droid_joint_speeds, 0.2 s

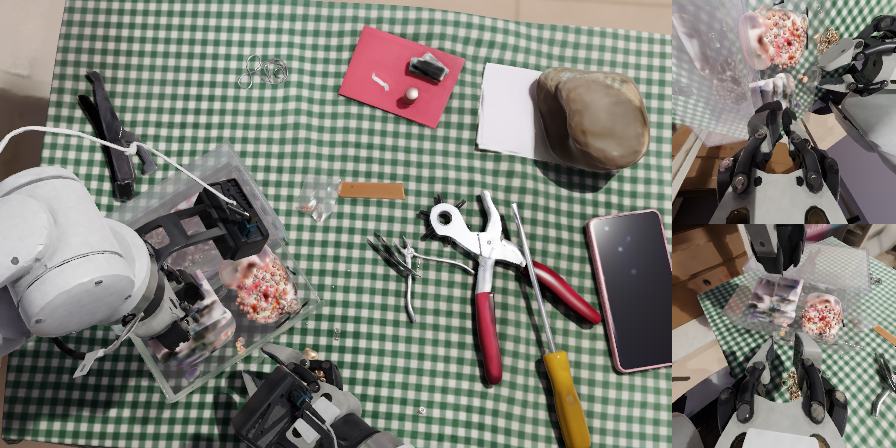R joints -54 -51 -15 -112 -55 39 0, 213 64 73, 55 73 -41, 80 -60 1, 26. L joints 52 -44 -35 -120 27 5 -87, 256 138 125, -10 -20 -97, -79 -58 20, 0. Camera 215 -13 941, 17 1 -99, 7 -100 0

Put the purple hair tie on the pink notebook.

[0.00, 0.00, 0.00, 0.00, 0.00, 0.00, 0.00, 0.88, -0.51, -0.06, 0.56, 0.12, -0.28, 0.22, -0.01, 1.00]
